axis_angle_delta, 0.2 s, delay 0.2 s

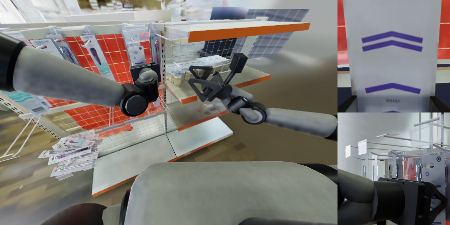R 376 -16 1073, 15 90 41, 99 -16 0, 89. L 482 175 1044, 89 44 -13, -45 89 0, 46. Base. Camera 64 61 1221, 69 0 -72, -1 -100 0

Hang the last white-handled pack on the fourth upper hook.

right position: 0.0 0.0 0.0; rotation: 0.17 0.40 -0.90 0.1
left position: -0.1 0.2 1.8; rotation: 0.16 0.83 0.54 0.4; gripper: 4.2
base: 0.0 0.0 0.0
